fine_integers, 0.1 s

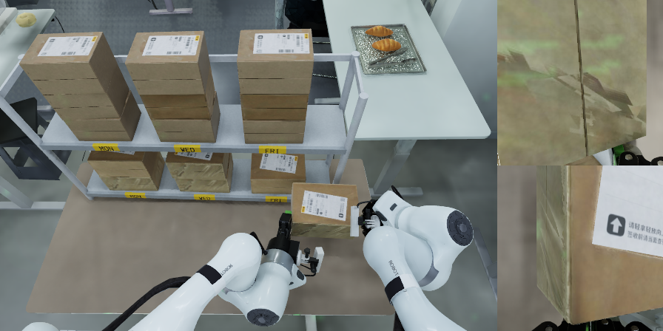R 409 -485 202, 43 32 -84, 90 -4 44, 0. L 421 -272 189, 88 -24 -42, -43 3 -90, 42. Camera -7 -210 1118, 56 6 -82, 2 -100 -6
40890,-48531,20167,20350,21139,8465,0,42086,-27238,18942,-14294,17108,-11645,4235

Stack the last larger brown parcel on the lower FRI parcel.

42451,-44301,21213,19552,20694,9196,1,42950,-25212,20533,-14192,17149,-11750,4210
